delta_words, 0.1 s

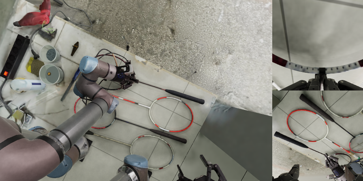R 168 536 -276, -31 77 56, -93 -11 -35, 88. L -44 828 28, 65 73 -20, 30 0 95, 8. Camera 854, -5 100 -3, 100 5 0

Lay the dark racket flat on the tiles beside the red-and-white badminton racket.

R right 0 L up 9 tipaway 0 open 19
